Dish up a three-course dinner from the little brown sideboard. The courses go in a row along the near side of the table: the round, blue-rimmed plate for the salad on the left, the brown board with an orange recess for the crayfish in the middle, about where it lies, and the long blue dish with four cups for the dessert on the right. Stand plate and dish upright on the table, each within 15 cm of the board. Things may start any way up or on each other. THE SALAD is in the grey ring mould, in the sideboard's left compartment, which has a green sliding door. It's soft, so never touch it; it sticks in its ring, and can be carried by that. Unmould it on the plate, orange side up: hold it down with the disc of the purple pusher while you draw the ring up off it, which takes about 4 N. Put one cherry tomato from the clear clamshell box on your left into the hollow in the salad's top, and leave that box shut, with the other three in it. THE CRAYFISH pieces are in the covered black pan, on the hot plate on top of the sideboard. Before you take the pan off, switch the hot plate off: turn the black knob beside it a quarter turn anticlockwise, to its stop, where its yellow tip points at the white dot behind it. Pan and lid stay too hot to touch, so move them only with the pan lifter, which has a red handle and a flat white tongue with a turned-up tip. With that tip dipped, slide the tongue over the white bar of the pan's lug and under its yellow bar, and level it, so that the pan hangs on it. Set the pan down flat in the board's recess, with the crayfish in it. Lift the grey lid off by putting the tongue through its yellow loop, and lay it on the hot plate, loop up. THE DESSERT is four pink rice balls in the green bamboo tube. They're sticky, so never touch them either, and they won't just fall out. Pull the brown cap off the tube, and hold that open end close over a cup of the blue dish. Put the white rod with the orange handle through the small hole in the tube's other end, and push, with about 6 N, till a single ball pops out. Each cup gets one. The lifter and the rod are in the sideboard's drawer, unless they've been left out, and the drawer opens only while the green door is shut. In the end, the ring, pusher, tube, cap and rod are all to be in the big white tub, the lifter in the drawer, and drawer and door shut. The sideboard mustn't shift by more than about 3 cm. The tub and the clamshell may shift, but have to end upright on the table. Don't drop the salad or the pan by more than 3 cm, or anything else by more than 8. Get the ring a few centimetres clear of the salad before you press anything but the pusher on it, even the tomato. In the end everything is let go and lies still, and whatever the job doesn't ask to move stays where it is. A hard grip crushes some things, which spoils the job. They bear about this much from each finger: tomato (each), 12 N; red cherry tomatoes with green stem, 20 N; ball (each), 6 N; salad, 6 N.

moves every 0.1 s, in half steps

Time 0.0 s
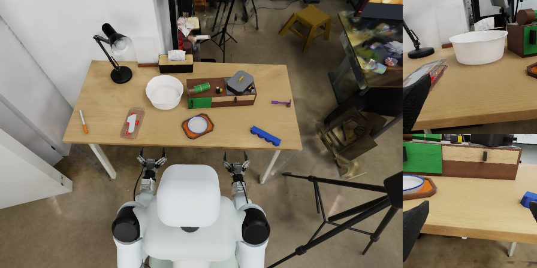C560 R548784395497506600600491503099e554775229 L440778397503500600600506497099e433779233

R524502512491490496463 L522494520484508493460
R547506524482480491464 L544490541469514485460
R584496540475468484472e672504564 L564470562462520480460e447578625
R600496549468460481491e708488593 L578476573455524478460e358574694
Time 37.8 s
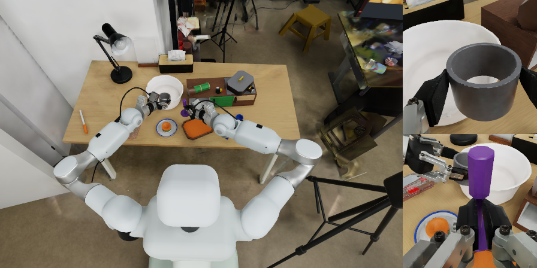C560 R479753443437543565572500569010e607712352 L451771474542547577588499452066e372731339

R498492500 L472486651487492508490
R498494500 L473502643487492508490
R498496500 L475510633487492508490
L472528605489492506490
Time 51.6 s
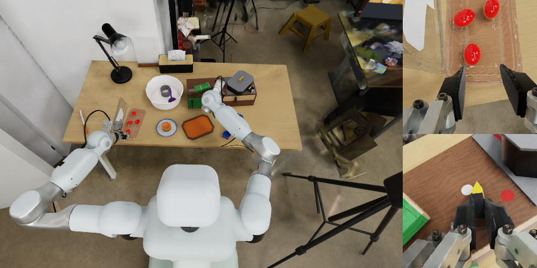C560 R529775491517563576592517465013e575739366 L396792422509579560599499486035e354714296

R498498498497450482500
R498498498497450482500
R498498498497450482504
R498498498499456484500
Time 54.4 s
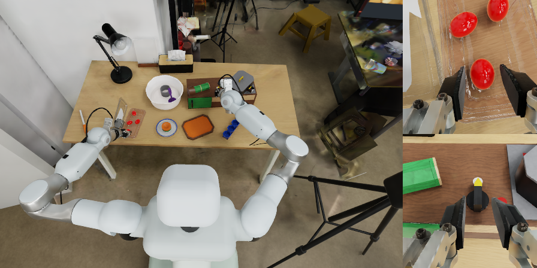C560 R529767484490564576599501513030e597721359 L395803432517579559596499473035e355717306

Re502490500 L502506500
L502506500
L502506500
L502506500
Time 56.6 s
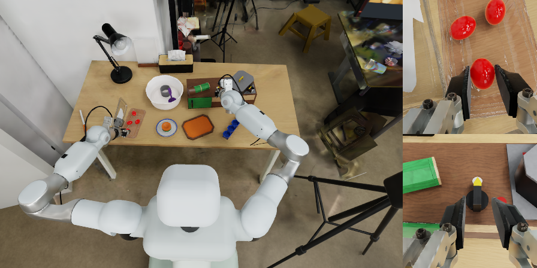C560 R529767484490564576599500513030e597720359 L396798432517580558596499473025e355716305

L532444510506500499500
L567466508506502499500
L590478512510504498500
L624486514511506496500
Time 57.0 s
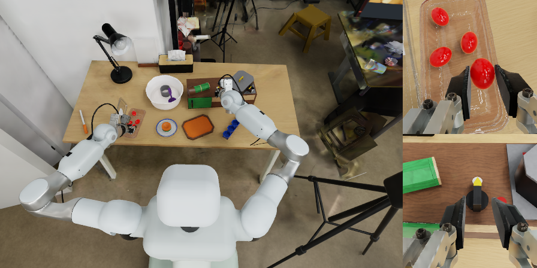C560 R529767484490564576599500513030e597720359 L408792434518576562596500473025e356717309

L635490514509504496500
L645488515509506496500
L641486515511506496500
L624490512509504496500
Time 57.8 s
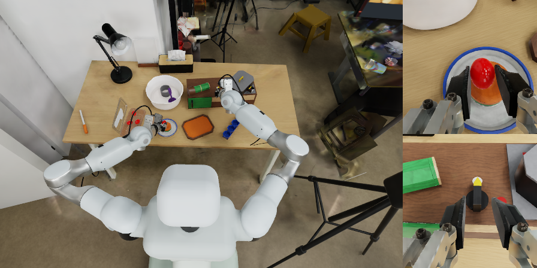C560 R529767484490564576599500513030e597720359 L450790440523568569595499470025e364725330

L521524502502502500500
L500532502
L500530498e503496506
L500514500e501492506
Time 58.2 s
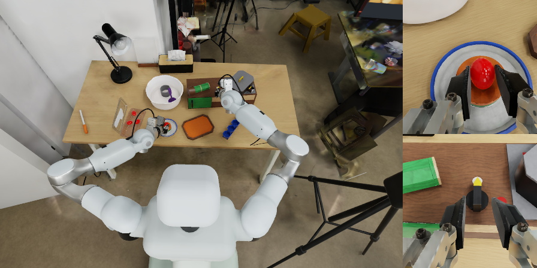C560 R529767484490564576599500513030e597720359 L452796440523568570595499469025e365726332

hold
hold
hold
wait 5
L500500500500500500514
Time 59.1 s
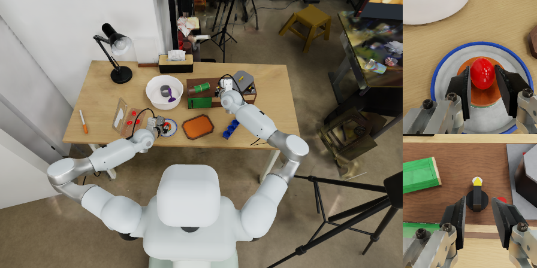C560 R529767484490564576599500513030e597720359 L452795440523568570595499469026e365725332

L500500500500500500513
L500500500500500500510
hold
hold
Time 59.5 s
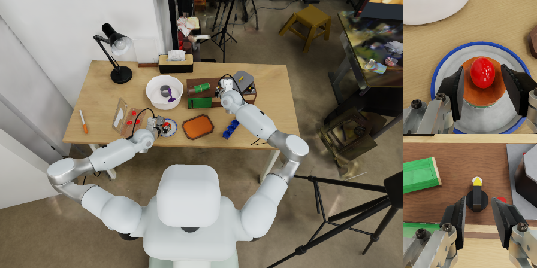C560 R529767484490564576599500513030e597720359 L452795440523568570595499469037e365725332

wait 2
L495472495
L492444489
L468414490504498499492
L449408487506496499492
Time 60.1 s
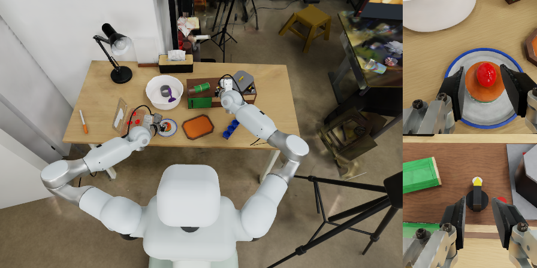C560 R529767484490564576599500513030e597720359 L447785438523568570595499470034e362721326

L420404482506494499484
L409404478506496499484
L386424476508494499484
L377446473508494499487
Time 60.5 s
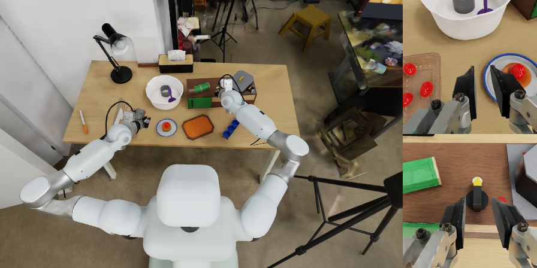C560 R529767484490564576599500513030e597720359 L427769433521565573596499473013e356715308

L364478468504494499491
L362492470504494499500
L356512469504492501500
L358526469504492499500
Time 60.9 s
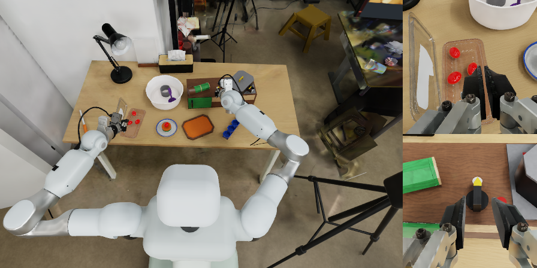C560 R529767484490564576599500513030e597720359 L401767427520561576597499475004e354712287

L364548468502492500500
L366564469502492500500
L385586470502492500500
L396598474502492500500e503474493
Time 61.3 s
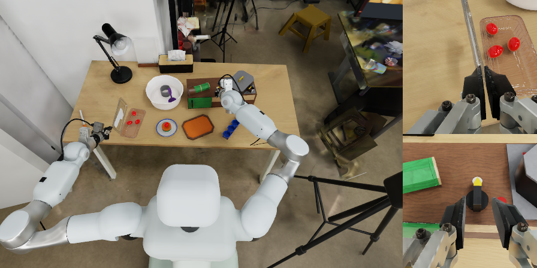C560 R529767484490564576599500513030e597720359 L378779422517558579598499479004e354709277

L420594476e499480508
L429580480498494502500
L458552505
L477542520
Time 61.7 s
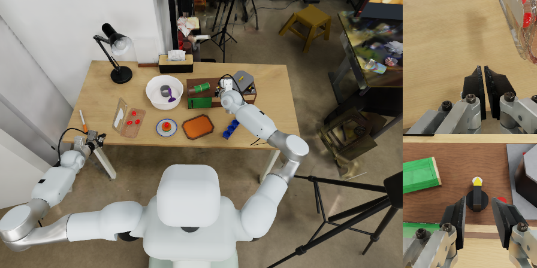C560 R529767484490564576599500513030e597720359 L367793421515558580598499482004e354708281

L497520553
L505514570
L518496566
L519480551
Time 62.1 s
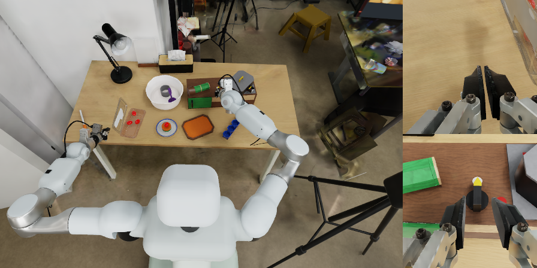C560 R529767484490564576599500513030e597720359 L370795433515559579598499482004e353712291

L538460528
L557444512
L583444499
L596452493
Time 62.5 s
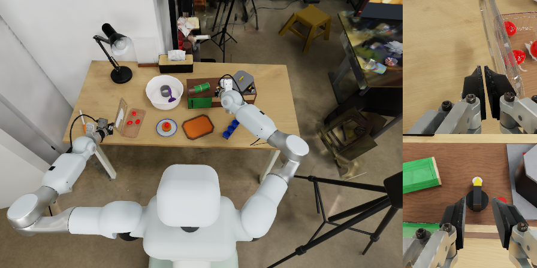C560 R529767484490564576599500513030e597720359 L381786435513559580599500483004e353713292

L608484489
L608506489
L589532488
L569544488
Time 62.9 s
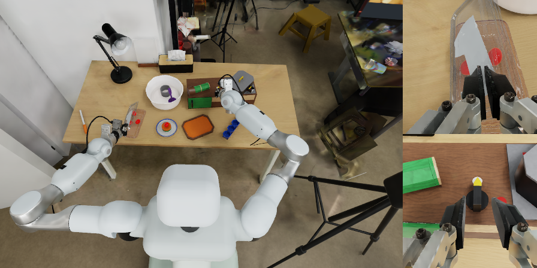C560 R529767484490564576599500513030e597720359 L398788434514558580598500483004e354714295

L541544491
L533538492
L512504477
L500476464
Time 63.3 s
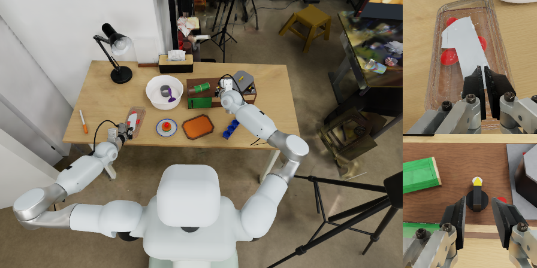C560 R529767484490564576599500513030e597720359 L403792431515559579598500482004e354715296

L490456457
L495450458
L498458464
L499466472
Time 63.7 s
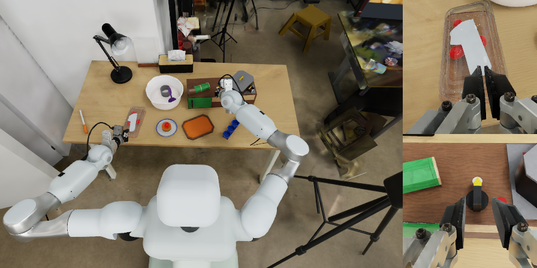C560 R529767484490564576599500513030e597720359 L401784423514559580598500482003e353711286

L501480484
L501492494
hold
hold
hold
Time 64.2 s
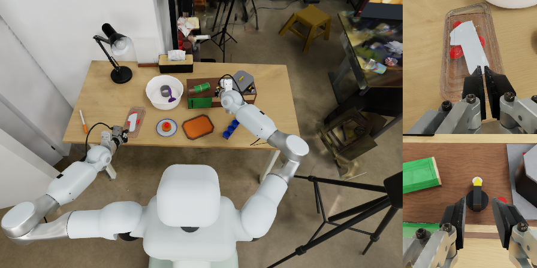C560 R529767484490564576599500513030e597720359 L401782422515559580598500482003e354710285

L523492516500508500540
L547488534500516500540
L574478562500526502540
L587474576499532504537
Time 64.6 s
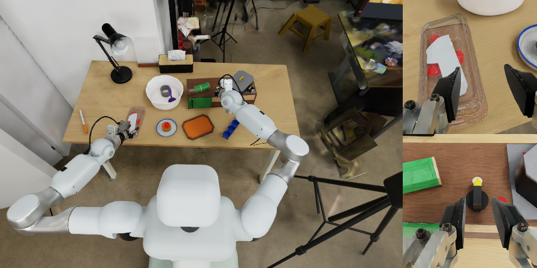C560 R529767484490564576599500513030e597720359 L413781429526560576595500468050e354713294

L595468587499534504526
L591468587496534503514
L591470587496534503500
L587468588499532504500
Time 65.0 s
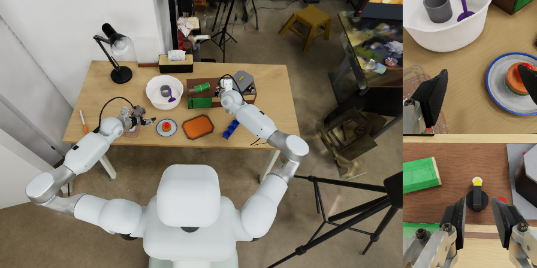C560 R529767484490564576599500513030e597720359 L434776445543563564583501444069e359719318

L591470587498532502500
L591470587496532503500
L587474588497530505500
L585474588497530505500
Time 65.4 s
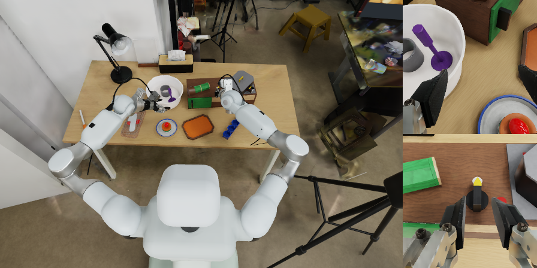C560 R529767484490564576599500513030e597720359 L456770460557566550566500425069e372718342

L583476587496530503500
L579476587496530503500
L563480578499524504500
L551482570499518504500
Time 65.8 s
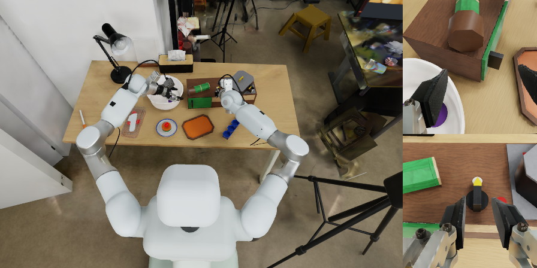C560 R529767484490564576599500513030e597720359 L474766473565568534547499412069e393713363

L532488555498512502500
L522490543498508502500
L501498526
L493498516
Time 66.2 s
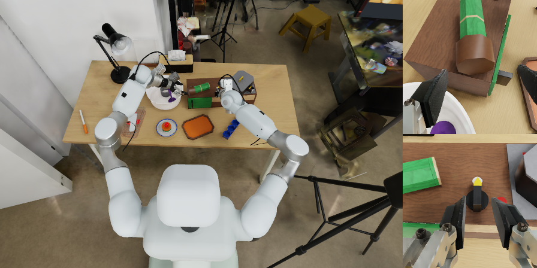C560 R529767484490564576599500513030e597720359 L479764480567569529541498409069e407711371

L491502506
L496502503
hold
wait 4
L516514507
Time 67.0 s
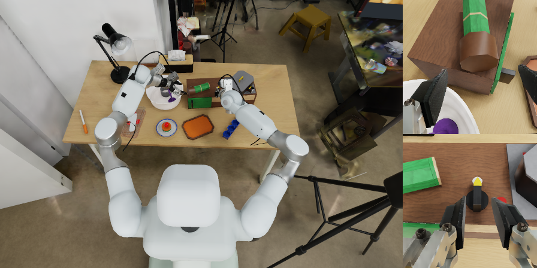C560 R529767484490564576599500513030e597720359 L478764481566569530542499409069e408711371

L529528513
L539542515
L536546518
L525536516
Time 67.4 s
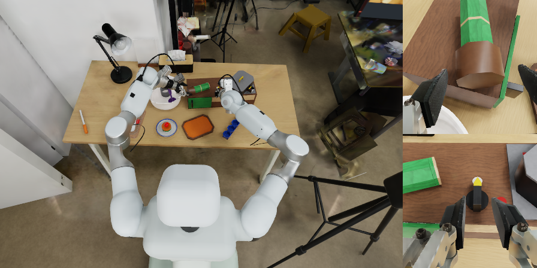C560 R529767484490564576599500513030e597720359 L486771484567569529541499409069e416714374

L516528511
L503516508
L498508502
hold
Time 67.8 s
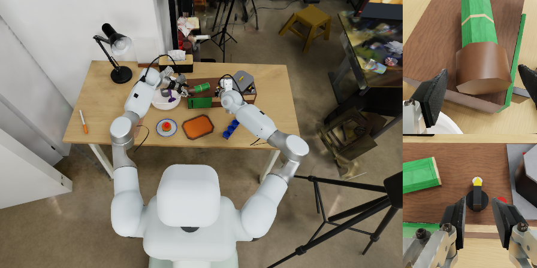C560 R529767484490564576599500513030e598720359 L488773485566569530542499409069e419716375

hold
hold
R499478470501496508528 L500502500500502500460
R495454438501494518528 L500502500500502500460
R492428410503490530520 L500502500500500500460
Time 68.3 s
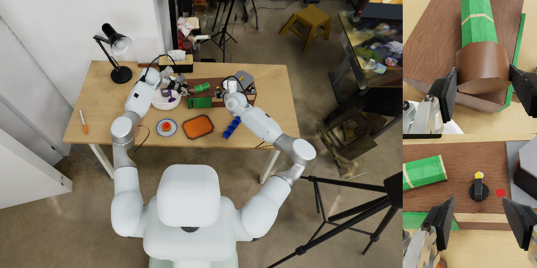C560 R529762476482563576598509515055e605719353 L488773485566569529541499409050e420716375

R483418395504488534506 L500502498500500500460
R486416387506488533500e581484408 L502502498500500500460
R479416384506486533500e572484406 L500502498500500500460
R478426380504486534500 L500478500
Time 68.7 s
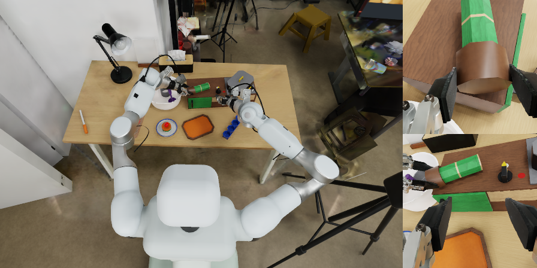C560 R527745454462553575591533523058e620717334 L488773485566569529541499409050e419715375

R476432378504488534500 L500456500
R474454381503490530500 L503448493504502497490
R472466387505490528500 L504452487505504495490
R473488409502490524500 L511474457510510488490
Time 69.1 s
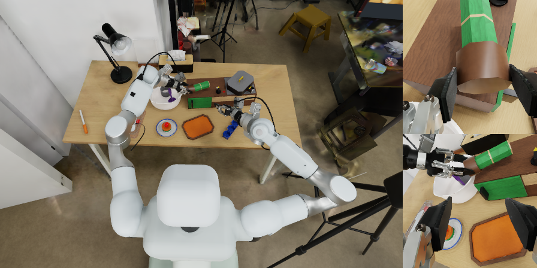C560 R523736432446541574580551530058e629716316 L487767482568567529540500408050e413714372

R477502429502490522500 L519484436515514481490
R479524463502492520500 L528496397521516468490
R481546487501494518500 L540498373525516459490
R485552505499496514500 L542500358524510451490
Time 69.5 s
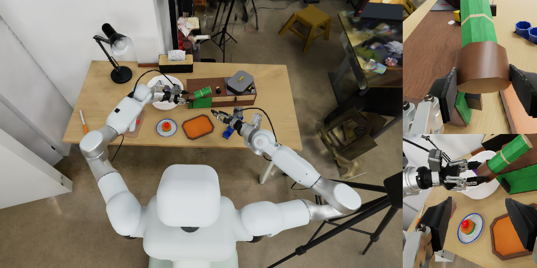C560 R518740426437531571570562536058e631718309 L490766465583544533534506406050e389724359

R490548514498496511500 L545496358525506445490e408608395
R494526511499498506500e496520509 L540498363520498444490e430608393
R501512504e498514502 L536498372516490442490
L531492391513488449490
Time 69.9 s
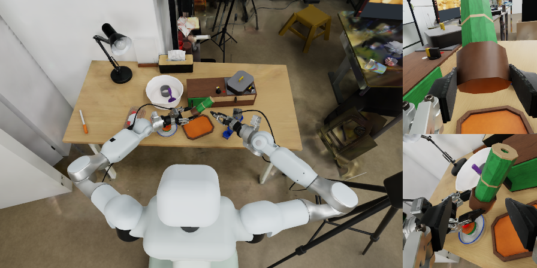C560 R518744428435529571567565536058e631720310 L497766441591504541541506409050e376743340

L525496404508490456490
L514494432504492467490
L510496452502492477490
L504490479504494489490
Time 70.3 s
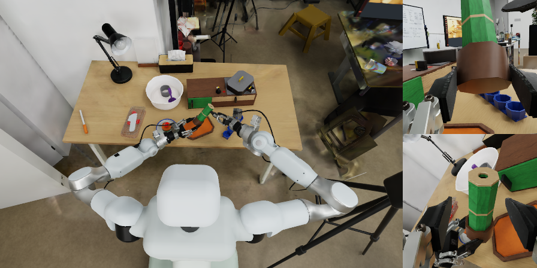C560 R518744428435529571568565536058e631720310 L500767428587485547547499412050e374751332

L503490491e502514489
L498488502e501510494
L500490500
L502490500
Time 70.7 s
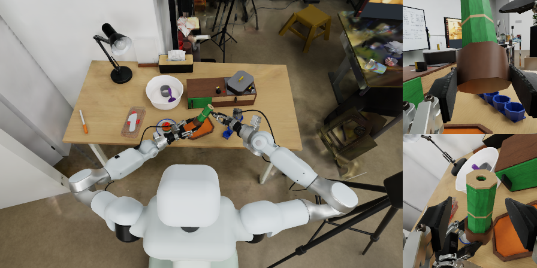C560 R518744428435529571568564536058e631720310 L499767428587484547548500412050e374752330

L502490500
L500492502
L500494502
L500494502
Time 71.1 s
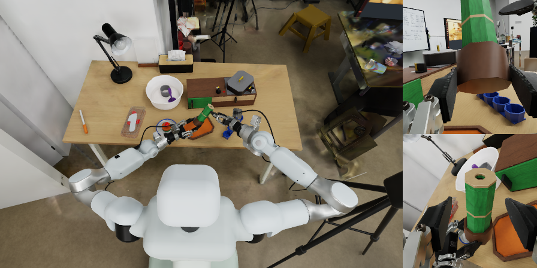C560 R518744428435529571568564536058e631720310 L500766428587483547548500412050e374752330

hold
hold
hold
hold
R487508517500498500500
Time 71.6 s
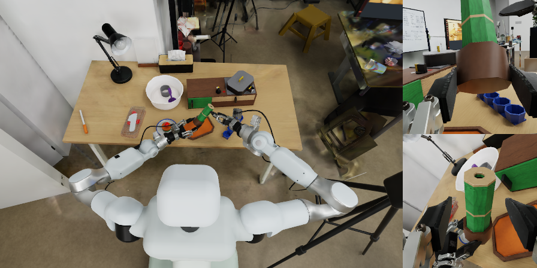C560 R517744428435529570567564536058e630721311 L500766428587483547548500412050e374752330

R475514533
R471520542500498500500
R471522544
R476518535
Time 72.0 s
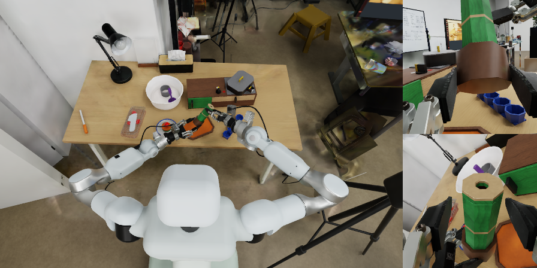C560 R511747435434528569567564538058e627724320 L500766428587483547548500412050e374752330

R482512526
R495506515500500500460
R501504508500500500460
R503502504500500500460
